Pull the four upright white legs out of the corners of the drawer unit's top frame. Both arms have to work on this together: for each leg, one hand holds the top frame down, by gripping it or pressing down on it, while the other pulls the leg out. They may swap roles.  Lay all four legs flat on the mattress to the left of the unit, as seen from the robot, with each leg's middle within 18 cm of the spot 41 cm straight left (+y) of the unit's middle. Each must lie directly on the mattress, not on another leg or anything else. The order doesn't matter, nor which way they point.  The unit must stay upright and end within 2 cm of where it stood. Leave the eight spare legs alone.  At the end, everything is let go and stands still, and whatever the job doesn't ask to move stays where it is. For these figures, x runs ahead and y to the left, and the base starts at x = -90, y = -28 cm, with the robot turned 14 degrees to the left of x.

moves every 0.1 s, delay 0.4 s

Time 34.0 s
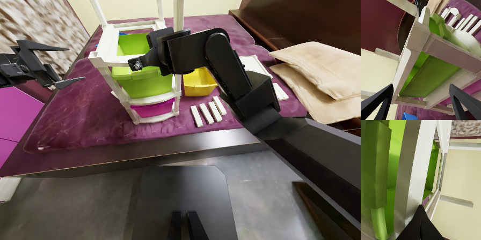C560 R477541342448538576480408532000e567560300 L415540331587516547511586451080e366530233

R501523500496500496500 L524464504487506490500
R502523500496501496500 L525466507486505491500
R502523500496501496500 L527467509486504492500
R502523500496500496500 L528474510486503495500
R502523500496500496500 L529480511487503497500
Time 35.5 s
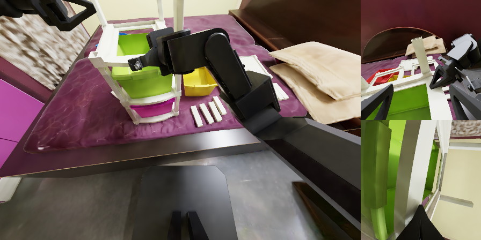C560 R477541342448538576480408532000e567560299 L456508337596512524521523405080e373517263

R502523500496501496500 L542492506494501501500
R502523500495500496500 L535492501496503501500
R501523500495500496500 L527492500498502501500
R502523500496501496500 L522493504498499501500
R502523500496501496500 L522493502498500500500
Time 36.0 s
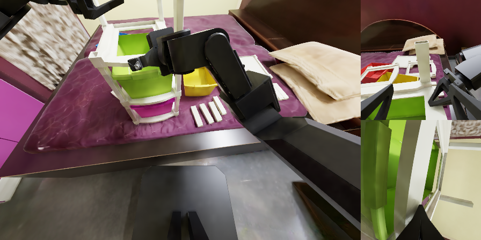C560 R477541342448538576479408532000e567560299 L471508342595516526525508403080e378515271

R502523500496500496500 L523492499498502500500
R502523500496500496500 L519492499
R502523500496501496500 L515491500500501500500
R502523500496501496500 L513492500
R501523500495500496500 L513492498500501500500
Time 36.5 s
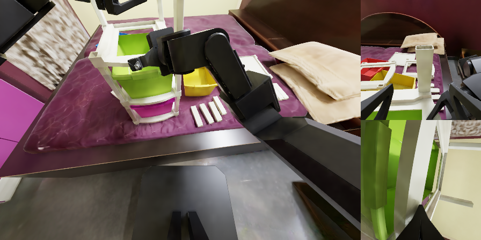C560 R477541342448538576479408532000e567560299 L480509345594520526526502404080e383514278

R502523500495500496500 L513492498500501500500
R502523500496501496500 L514491498500502500500
R502523500496501496500 L512491498
R502523500496500496500 L509490498
R502523500496500496500 L505491498
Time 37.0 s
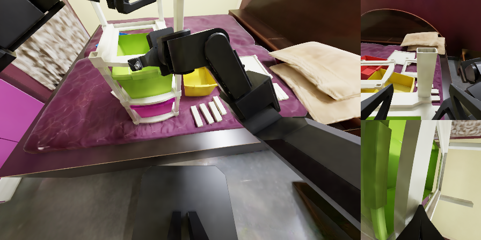C560 R477541342448538576479408532000e567560299 L483509346594521527528499404080e385514281

R502523500496501496500 L504491498
R502523500496501496500 L504491498
R502523500495500496500 L504493498
R501523500495500496500 L503497499
R502523500496501496500 L502499499
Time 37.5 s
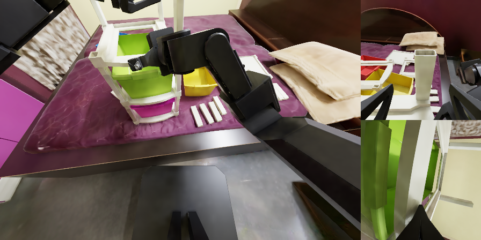C560 R477541342448538576479408532000e567560299 L485509346594522526527499404080e386514282

R502523500496501496500
R502523500496500496500
R502523500496500496500
R502523500496501496500
R502523500496501496500
R501523500495500496500 L509500500
R501523500495500496500 L517500500
R502523500496501496500 L524502501
R502523500496501496500 L523505503
R502523500496501496500 L519506505
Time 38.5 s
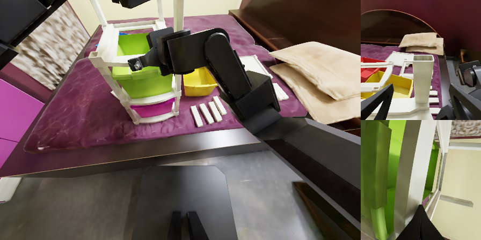C560 R477541342448538576479408532000e567560299 L487507346594521527527499404080e388513284

R502523500496500496500 L515506507
R502523500496500496500 L510505507500499501486
R502523500496501496500 L506505506500499501486
R502523500495501496500 L501504506500499501460
R501523500495500496500 L498503506500498500460
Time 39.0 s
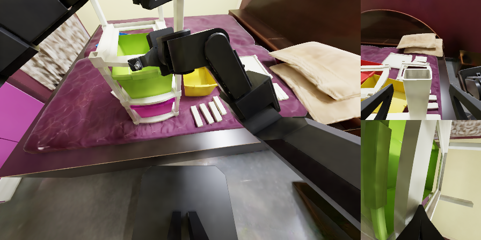C560 R477541342448538576479408532000e567560299 L498508346595521524525500403080e392513289

R502523500496500496500 L497503504500499500460
R502523501496500496500 L499503500500500501463
R502523501496501496500 L499503501500500501463
R502523500496501496500 L499503500501500501463
R502523500495500496500 L499499500
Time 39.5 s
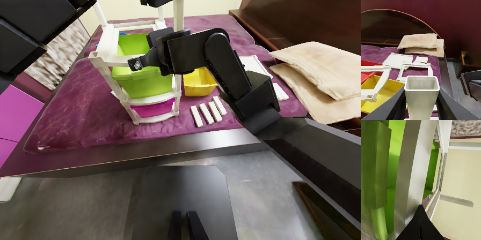C560 R477541342448538576479408532000e567560299 L500508348594521526527499404038e395513291

R501523500495500496500 L499495501
R502523500496500496500 L499487501
R502523501496501496500 L499479501
R502523501496501496500 L499470501
R502523500496501496500 L498463500
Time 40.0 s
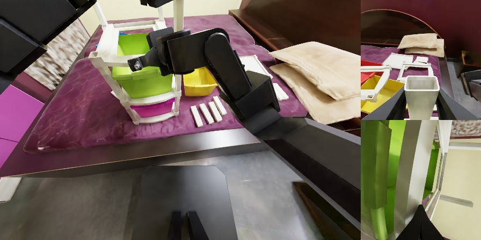C560 R477541342448538576479408532000e567560299 L500508348594522526527500404038e395513291

R502523500495501496500 L499470501502500498490
R502523500495501496500 L499488503
R502523501496500496500 L497499506
R502523501496500496500 L496500506
R502523501496500496500 L496500507
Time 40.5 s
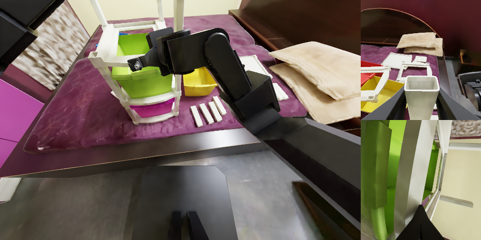C560 R477541342448538576479408532000e567560299 L501499347594523524525501403038e396509291

R503523501496501496500 L496500507
R502523501495501496500 L497499505
R502523501495500496500 L498499502
R502523501496501496500 L499499501
R502523501496501496500
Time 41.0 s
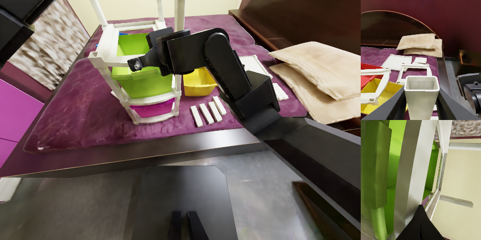C560 R477541342448538576479408532000e566560299 L501499347594523524525500403038e396508291

R502523501496500496500
R502523500495500496500
R502523501495501496500
R502523501496501496500 L484499501506496503490
R502523501496500496500 L469497503512493507490
R502523501495500496500 L473496500509494506490
R502523501495501496500 L473493497509495506490
R502523501496501496500 L473492493513496510490
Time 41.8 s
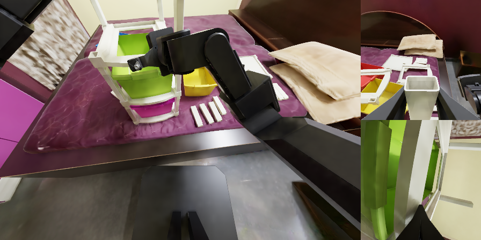C560 R477541342448538576479408532000e566560299 L500498349594523527527503404038e394508290

R502523501496500496500 L479489492511497507490
R502523501495500496500 L472489496511495507490
R502523501495501496500 L470494496512495511490
R502523501496501496500 L476493494509497508490
R502523501496500496500 L472493496510496508490
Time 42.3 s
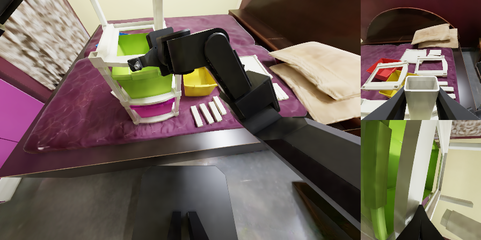C560 R477541342448538576479408532000e566560299 L484498351587529541536520409038e388507283

R502523501496500496500 L469497497511496511490
R502523501495501496500 L471496496509496509490
R503523501495501496500 L469495497509496509490
R502523501496501496500 L469499496509497512490
R502523501496500496500 L468499498508496510490
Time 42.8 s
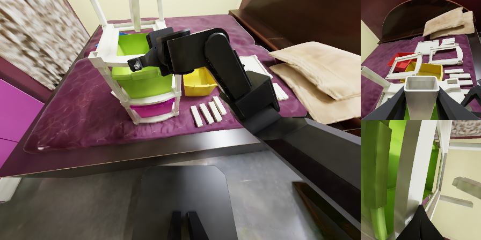C560 R477541342448538576479408532000e566560299 L471500351578535551537540416038e381505275

R502523500495500496500 L466500499508496509490
R502523501496500496500 L465504499508497511490
R502523501496500496500 L463506499507496511490
R502523501495501496500 L474500501504497506490
R503523501496501496500 L475504500503498506490
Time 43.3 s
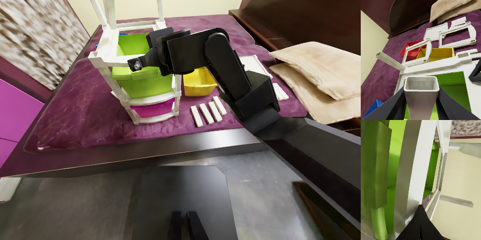C560 R477541342448538576479408532000e566561300 L456503351568541560532557424038e376504267

R502523501496501496500 L470510502504498508490
R502523501495500496500 L462514501504496509490
R502523500495500497500 L470509502502496506490
R502523501496501496500 L475516500500498505490
R502523501496501496500 L473521501501499507490
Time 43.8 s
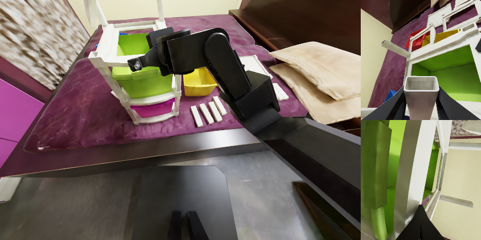C560 R477541342448538576479408532000e566560300 L443507351561546565523568430038e373504261

R502523500495500496500 L468527500500498508490
R502523500495500497500 L473518500500497505490
R502523501496500497500 L476517500500498505490
R502523501496501496500 L475523501501500508490
R502523500495501496500 L470530500499499507490
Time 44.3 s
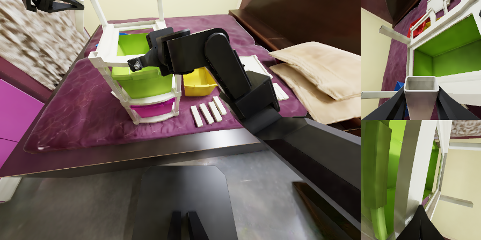C560 R477541342448538576479408532000e566560300 L430515352553551568516573433038e370506255

R502523501495501496500 L476521499499498504490
R502523501495500496500 L478521499500499505490
R502523501496500496500 L477527500500500508490
R502523501496501496500 L474534499498500507490
R502523501495500496500 L480523499499499505490
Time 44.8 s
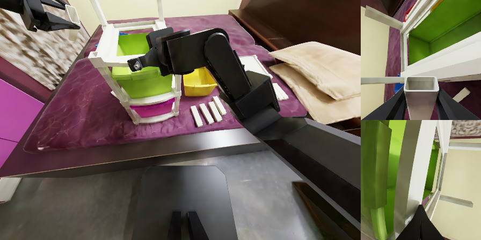C560 R477541342448538576479408532000e566560300 L419524352548555569509575434038e369507251

R502523500495500496500 L481525499498499505490
R502523501496501496500 L480532499499501507490
R502523501495500497500 L477540499497500508490
R502523501495500496500 L481531497497499506490
R503523501496501496500 L483527498498500505490
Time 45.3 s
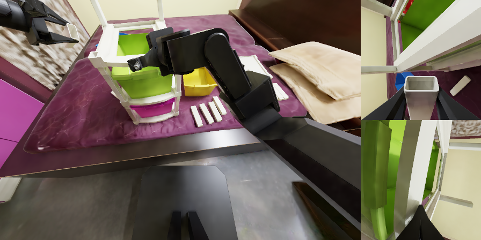C560 R477541342448538576479408532000e566560300 L410533354543557570499578437038e368509249

R502523501496501496500 L481532499499501507490
R502523501495500496500 L479542498497501507490
R502523500495500496500 L484532496496500505490
R502523501496501496500 L485529498497500505490
R502523501495500497500 L485532500499502507490
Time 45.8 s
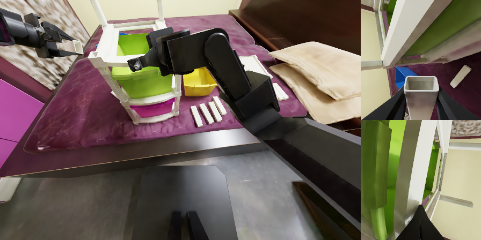C560 R477541342448538576479408532000e566560300 L403547355539561569490577437038e368511249

R502523501495500496500 L484544499496501507490
R503523501496501496500 L488534497496501505490
R502523501496501496500 L492530500497502504490
R502523501495500496500 L492534502499503506490
R502523500495500496500 L490545500496503506490
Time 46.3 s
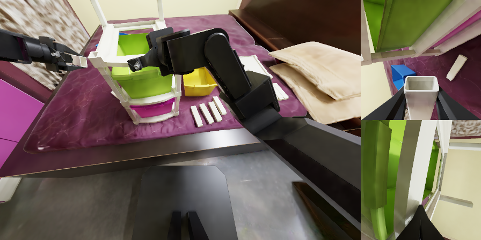C560 R477541342448538576479408532000e566560300 L395562355534566567480574436038e368513250

R502523501495501496500 L493536497495502505490
R502523501495501496500 L493531500498501505490
R502523501496500497500 L492533501499503506490
R502523501496500497500 L491546498496503506490
R502523500495501496500 L494535498496502504490
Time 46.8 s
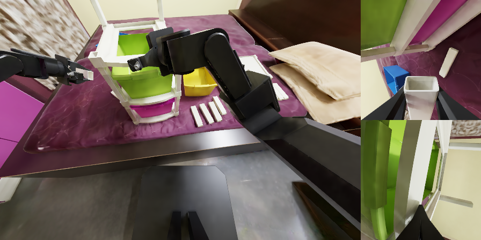C560 R477541342448538576479408532000e566560300 L391576356531571563472571435038e369517254

R503523500495501496500 L494532498496502504490
R502523501495500496500 L491533501498503506490
R502523501495500496500 L491545499497503506490
R502523501496500496500 L494536496496502504490
R502523501496500496500 L493533497496501504490
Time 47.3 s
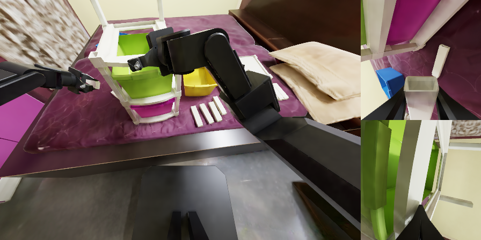C560 R477541342448538577479408532000e566560300 L388588358529573562464569437038e372521259

R502523501495501496500 L490533500498502505490
R503523501495501496500 L492544499497503505490
R502523501495500497500 L494536495496502504490
R502523501496500497500 L492533496496501504490
R502523501496501496500 L492533500498502505490
